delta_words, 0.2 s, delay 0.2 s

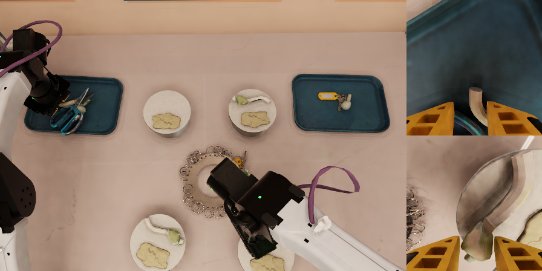R 91 689 61, 3 100 -9, 47 -10 -88, 26. L -393 749 394, -15 97 18, 54 -7 84, 23. Camera 773, -1 93 37, 100 1 0

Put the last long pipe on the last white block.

R left 1 up 6 tipnear 1 tipright 1 open 14 L left 2 down 9 away 6 tipaway 2 close 1
